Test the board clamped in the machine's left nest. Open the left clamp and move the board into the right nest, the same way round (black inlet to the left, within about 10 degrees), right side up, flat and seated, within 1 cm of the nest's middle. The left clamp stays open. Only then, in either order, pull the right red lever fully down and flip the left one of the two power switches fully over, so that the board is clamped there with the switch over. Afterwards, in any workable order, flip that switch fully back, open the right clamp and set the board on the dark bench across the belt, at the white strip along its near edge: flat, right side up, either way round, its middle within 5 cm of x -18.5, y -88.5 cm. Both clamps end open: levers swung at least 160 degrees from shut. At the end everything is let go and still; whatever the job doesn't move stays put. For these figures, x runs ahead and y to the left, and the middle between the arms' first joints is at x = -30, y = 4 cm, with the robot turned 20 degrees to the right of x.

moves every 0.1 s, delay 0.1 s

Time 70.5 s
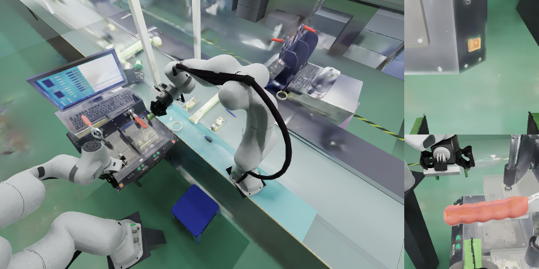C558 R423690395435536433428501570000e537604367 L367736317483597485573502432088e376598233

R482536493 L514492495501501494500
R473528485 L514495494500501494500
R467517480501503502500 L514497493499501494500
R465509478501503502500 L514497493499501494500
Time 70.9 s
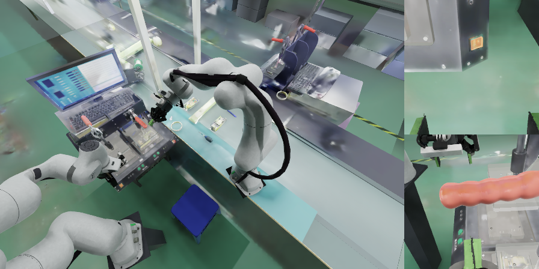C558 R419701389437536431427502568000e533607369 L367734317484598486573502432088e375599229

R469504484501504502500 L513496495500501495500
R472502491501504502500 L510496498501501496500
R482497498501505502500 L507496499502500498500
R490493502500505502500 L504497500e491506490
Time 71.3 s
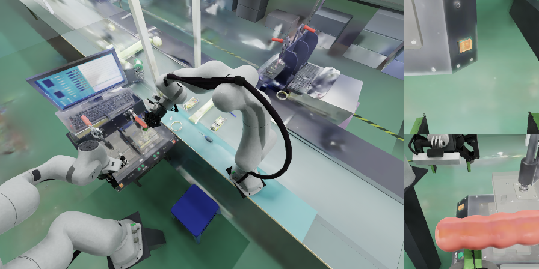C558 R413701382438537431426501567000e531607368 L370733316487598485573499431088e373600227

R497485502499506502500 Le492504494
R502477500499506502500
R506466496497505504500 L497501501
R510458492495505505500 L495501501
